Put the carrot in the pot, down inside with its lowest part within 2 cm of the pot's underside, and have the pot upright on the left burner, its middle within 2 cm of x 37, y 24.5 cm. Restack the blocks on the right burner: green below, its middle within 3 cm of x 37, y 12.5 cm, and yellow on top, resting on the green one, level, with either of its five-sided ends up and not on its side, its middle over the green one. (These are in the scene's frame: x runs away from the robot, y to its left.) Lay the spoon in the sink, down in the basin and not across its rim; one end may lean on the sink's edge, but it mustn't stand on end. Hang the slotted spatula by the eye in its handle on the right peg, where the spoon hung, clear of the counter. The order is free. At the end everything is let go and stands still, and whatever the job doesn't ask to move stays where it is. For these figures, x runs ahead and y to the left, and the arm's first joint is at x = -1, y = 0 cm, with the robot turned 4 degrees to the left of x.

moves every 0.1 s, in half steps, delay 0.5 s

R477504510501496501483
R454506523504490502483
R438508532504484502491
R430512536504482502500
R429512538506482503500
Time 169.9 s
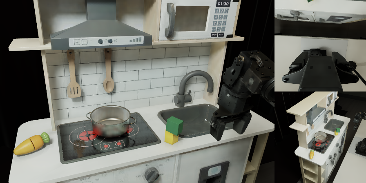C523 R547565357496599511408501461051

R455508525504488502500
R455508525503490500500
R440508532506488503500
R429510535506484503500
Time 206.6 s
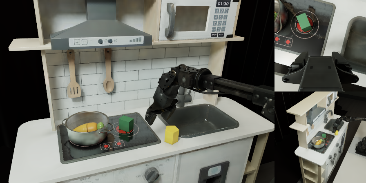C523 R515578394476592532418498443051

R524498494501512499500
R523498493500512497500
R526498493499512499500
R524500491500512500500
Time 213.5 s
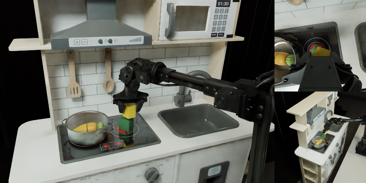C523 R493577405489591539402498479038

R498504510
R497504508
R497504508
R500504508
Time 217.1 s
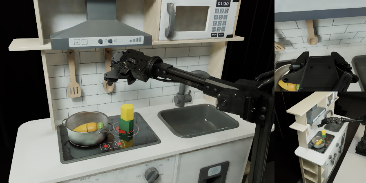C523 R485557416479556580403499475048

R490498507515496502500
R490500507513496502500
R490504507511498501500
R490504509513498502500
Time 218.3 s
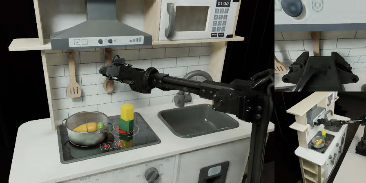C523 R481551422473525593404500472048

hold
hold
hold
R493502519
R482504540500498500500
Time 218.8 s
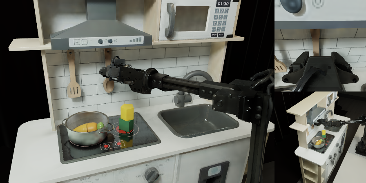C523 R481552422473526593404500472048

R481510550
R483514550
R500512538
R508506520
R508500509
R505494506
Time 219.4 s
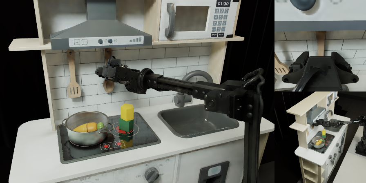C523 R476552426469525592405499468048

R505496506
R507496507499502501460
R504498504499500501460
R504498502500500500469
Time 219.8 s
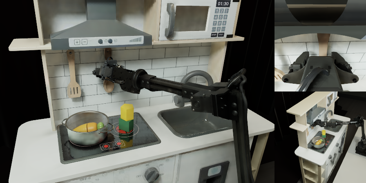C523 R475555430470526592405499469048

R504500502500500500486
R500500500500500500486
R499498499500500500486
R504496486
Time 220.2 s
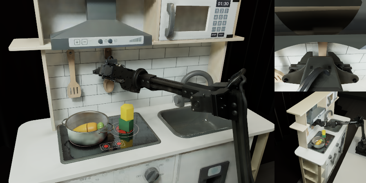C523 R475554431470526592405499470015

R506494473
R504494469503500500490
R507492475
R507492478
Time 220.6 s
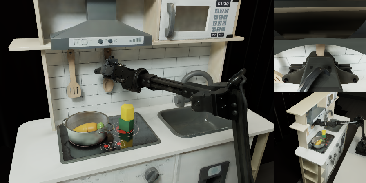C523 R476554431470526592405499469015

R507494481
R505496479
R507492481
R505492479
R504492483
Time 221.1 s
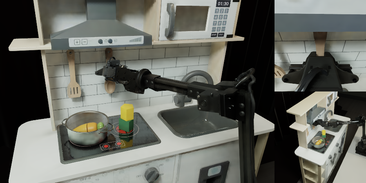C523 R477554428470526592405500469015

R503492489
R500492492
R502494493
R502494493
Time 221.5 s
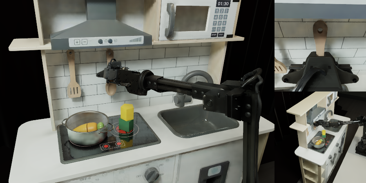C523 R478554425470526592405500469015

R500494494
R499496496
hold
hold
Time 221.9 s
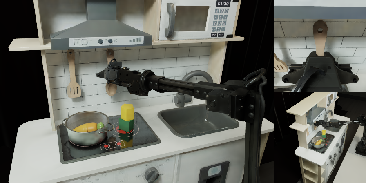C523 R479554424470526592405500469015

hold
hold
hold
hold
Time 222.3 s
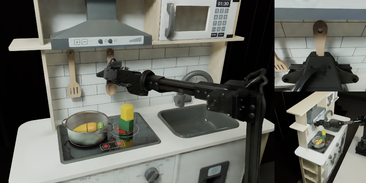C523 R478554423470526592405500469015

R518500502493504501490
R534504504484508503490
R558502510477512505490
R573502515470516506490
R559500517481514503490
R557500516483514505490
R569502513473516506490
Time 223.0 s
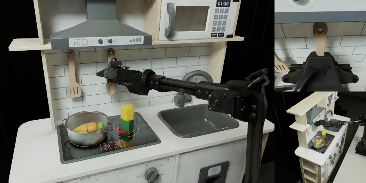C523 R480553422471530591405496470015

R556496514483514505490
R559496514484514506490
R568508509473516506490
R552502512483514505490
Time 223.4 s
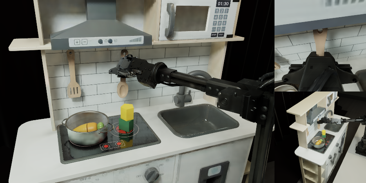C523 R490556423477546586403490479015

R553504511484514506490
R562518503474514507490
R575524502469518507490
R575528502469520507490
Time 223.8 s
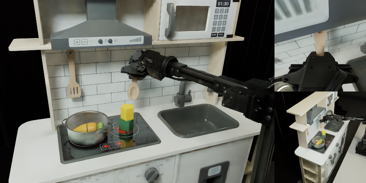C523 R501557424484560578402484492015

R571532501471520507490
R568536498470520508490
R568542495469520507490
R568544495469518507490
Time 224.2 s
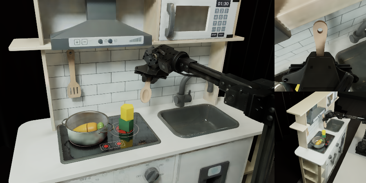C523 R512561424489573568402480505015

R568548495466518507490
R570548494466520507490
R568552495466518507490
R568552495467518508490
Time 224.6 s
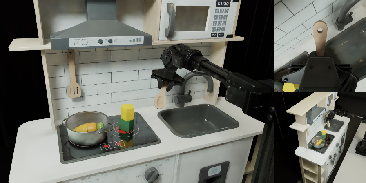C523 R525566423493584553405478523015

R562556497467520508490
R555560501467520508490
R541572506466518510490
R532576511468516510490
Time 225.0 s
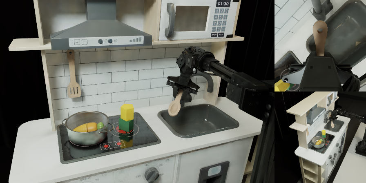C523 R537574421494594533410481538015

R521558511478512506490
R515552511481510506490
R511550512481510506490
R511550512483510505490
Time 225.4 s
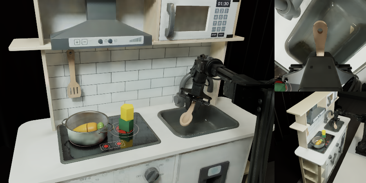C523 R547586420493599511416488553015

R509546510486510505490
R508528506491508505490
R507524505494506505490
R506522503496506504490
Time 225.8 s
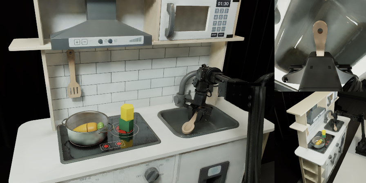C523 R549595421490600499419493558015

R506524503497504503490
R504522504
R504522504497504503490
R505522506498506504490
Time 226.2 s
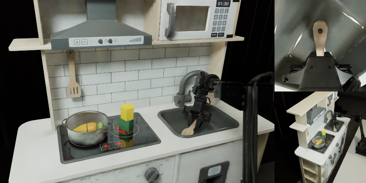C523 R550602422489599491421497562015

R507524507498506504490
R507518507
R505512506
R504508507
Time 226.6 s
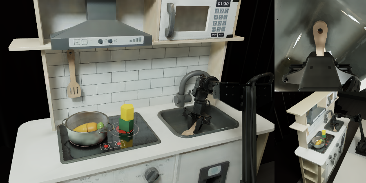C523 R550604422488599488422498562015

R504506507503504503521
R505508506503504503521
R505508506503504503515
R504504504
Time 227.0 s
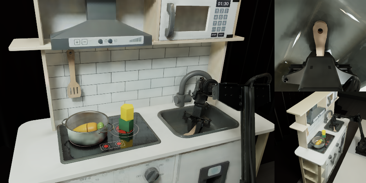C523 R550607422488598486422499563015

R500504503
hold
hold
hold
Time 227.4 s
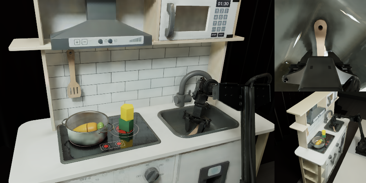C523 R551607422487598487423498564034

hold
hold
hold
R503468500501500499500
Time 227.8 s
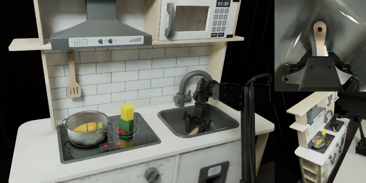C523 R551607423486598488423498564034

R501434501
R486408496507494496500
R473396494513488494500
R451418491522484494513
R433446488529482493512
R444470489520484495506
R445470487522484494500
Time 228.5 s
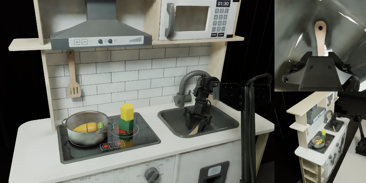C523 R551600423486598489424497565034

R438466488527482491500
R448470488522484494500
R443470487523484495500
R437468487527482494500
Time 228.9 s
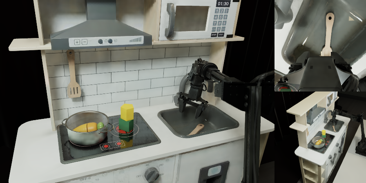C523 R542588422489599502418490557045

R447474486520484495500
R444470486522484494500
R438468488529482493500
R447472486521484497500
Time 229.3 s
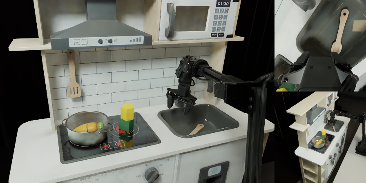C523 R533584421492598517414485549045

R444472483520484495500
R438466486529482493500
R446474485522484494500
R444472483520482495500
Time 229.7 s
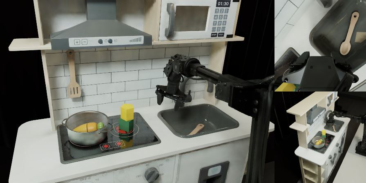C523 R522579420493594533409480538045

R436468486527482494500
R446474485521486497500
R443472482521482497500
R437466484529482493500
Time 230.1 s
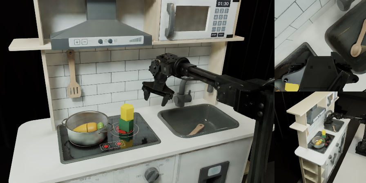C523 R512574418492589545406479526045

R447472483521484497500
R442472480521482497500
R436466486529482493500
R446474485521484497500
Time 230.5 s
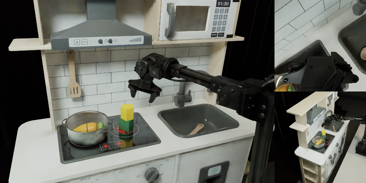C523 R503570417491581557404479516045

R441472483521484497500
R436470486527484494500
R444480486520486495500
R440480481520484495500
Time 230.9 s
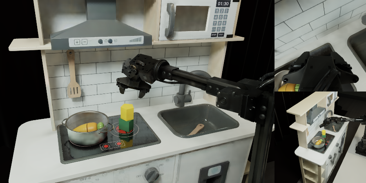C523 R493564415488570570402481503045

R431472484527482494500
R444480483520484495500
R443480482520484495500
R437472484527484494500
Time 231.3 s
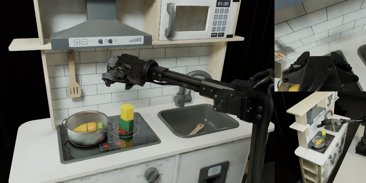C523 R483560413483560578402483491045

R444478483520486495500
R449486482516486497500
R454482485519488497500
R458482487516490497500
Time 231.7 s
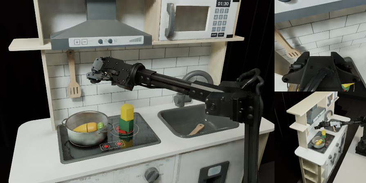C523 R473555412477548585403489481045

R462486485513490496500
R471488486511492498500
R476490489510492496500
R476490489509492498500
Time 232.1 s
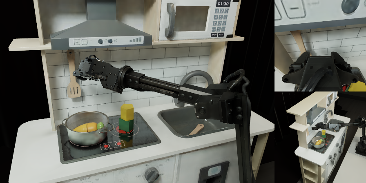C523 R464551411472536589404494472045

R478490488509494498500
R478492488510494496500
R476492489509494498500
R479492489507494499500
